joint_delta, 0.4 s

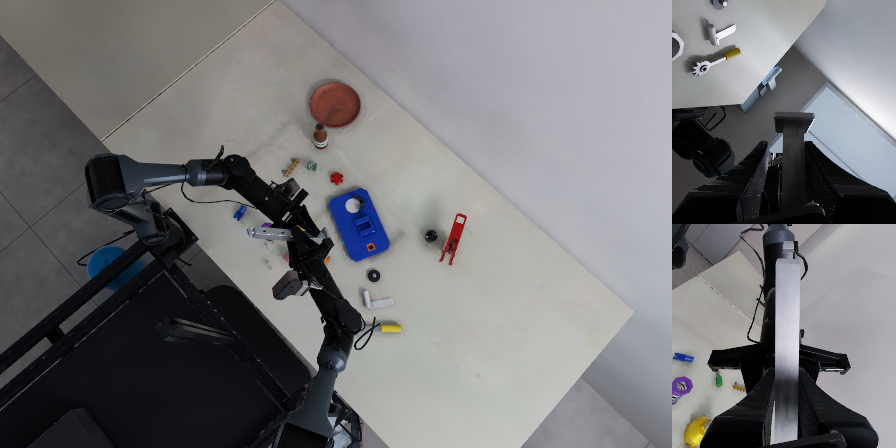R joints 29 77 -36 -67 -53 0, 218 1 291, 25 96 -10, 64 -9 76, 18. L joints -24 88 -46 -98 55 -6, 248 -12 257, 15 -96 -25, 66 -9 74, 33. Camera 105 -255 1337, 18 20 -96, 73 -68 0

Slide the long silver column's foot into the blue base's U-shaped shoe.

R500500500500500500482 L489504488491482505499
